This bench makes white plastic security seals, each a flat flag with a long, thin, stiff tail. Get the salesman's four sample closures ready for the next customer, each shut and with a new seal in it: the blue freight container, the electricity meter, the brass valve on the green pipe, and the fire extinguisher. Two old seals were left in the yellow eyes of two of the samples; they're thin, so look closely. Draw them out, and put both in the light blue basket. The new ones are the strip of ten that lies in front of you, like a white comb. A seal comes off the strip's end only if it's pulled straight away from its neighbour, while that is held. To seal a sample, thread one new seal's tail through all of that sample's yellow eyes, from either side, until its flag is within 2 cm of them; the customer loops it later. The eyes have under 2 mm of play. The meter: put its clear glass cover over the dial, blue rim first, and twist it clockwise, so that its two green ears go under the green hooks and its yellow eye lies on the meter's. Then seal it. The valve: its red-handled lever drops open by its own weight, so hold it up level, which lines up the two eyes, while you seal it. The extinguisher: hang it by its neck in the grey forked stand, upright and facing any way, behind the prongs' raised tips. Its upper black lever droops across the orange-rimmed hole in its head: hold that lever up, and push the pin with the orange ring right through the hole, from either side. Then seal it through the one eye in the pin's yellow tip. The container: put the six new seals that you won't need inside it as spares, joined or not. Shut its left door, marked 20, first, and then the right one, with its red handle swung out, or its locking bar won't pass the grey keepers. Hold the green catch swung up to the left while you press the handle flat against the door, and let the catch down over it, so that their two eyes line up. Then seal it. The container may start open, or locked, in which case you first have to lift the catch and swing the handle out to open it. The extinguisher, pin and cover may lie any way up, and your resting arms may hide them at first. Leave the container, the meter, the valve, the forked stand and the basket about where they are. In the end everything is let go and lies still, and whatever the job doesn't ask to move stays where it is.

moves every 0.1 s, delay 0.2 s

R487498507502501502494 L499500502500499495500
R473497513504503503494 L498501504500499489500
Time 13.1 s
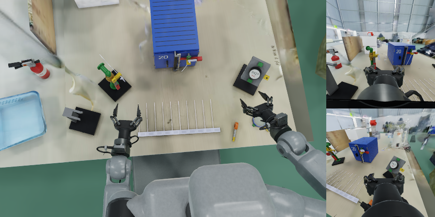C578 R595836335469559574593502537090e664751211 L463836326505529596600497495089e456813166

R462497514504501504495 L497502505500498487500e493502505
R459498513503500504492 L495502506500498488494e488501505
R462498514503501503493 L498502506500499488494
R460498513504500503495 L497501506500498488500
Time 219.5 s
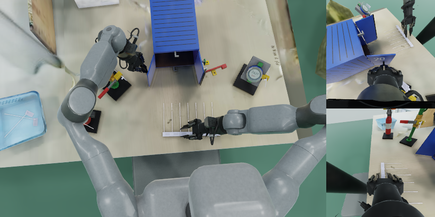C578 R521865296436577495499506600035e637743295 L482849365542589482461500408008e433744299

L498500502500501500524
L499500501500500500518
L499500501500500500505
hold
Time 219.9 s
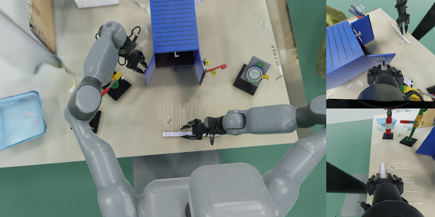C578 R521865296436577495499506600035e637743295 L482849366541589480455500411030e436746300

hold
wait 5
L492483502500499500500
L483466504500497501500
L479468498499491501500
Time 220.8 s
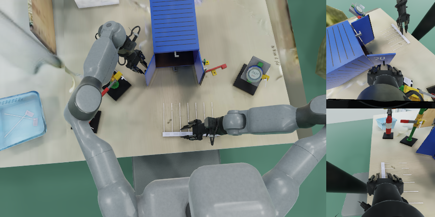C578 R521865296436577495499506600035e637743294 L481848365540589479454499411031e434745299

L482481486498486501500
L488494474496484501500
L492497470495485501500
L499503465495487502500
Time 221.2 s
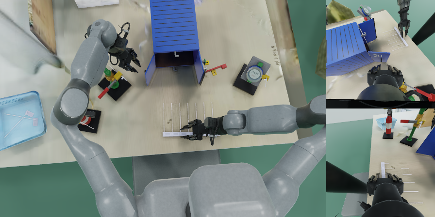C578 R521865296436577495499506600035e637743294 L473839362542589485472497404031e425738294

L504508463495488503500
L506506473496493501500
L508507474496495501500
L509510472496493502500
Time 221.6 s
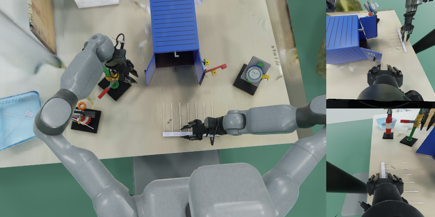C578 R521865296436577495499506600035e637743294 L474841350542590486489489401031e416734286

L511512467496493502500
L513513467497495502500
L515513467498496502500
L515513467498497501500e488509489
